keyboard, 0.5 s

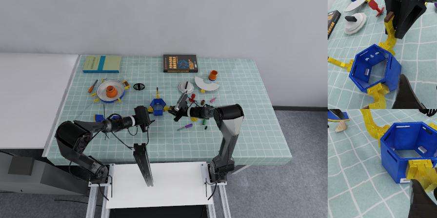R 58 898 543, -77 50 40, 46 2 89, 20. L -56 860 472, 69 53 49, 24 48 -85, 37. Camera 968, 1 85 52, 100 -2 0

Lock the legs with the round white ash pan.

R> d18 r10 s10
